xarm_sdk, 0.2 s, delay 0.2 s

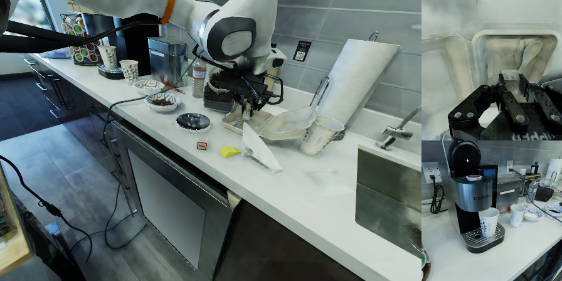R 733 -450 74, 35 1 -94, -6 100 -1, 29. Camera 207 -676 326, 66 47 -58, 63 -77 10
arm.set_servo_cartesian([732.7, -450.3, 74.2, -179.6, 20.5, -176.5])
arm.set_gripper_position(283)

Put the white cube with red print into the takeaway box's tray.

arm.set_servo_cartesian([739.1, -459.0, 41.5, -180.0, 21.3, -175.6])
arm.set_gripper_position(2)
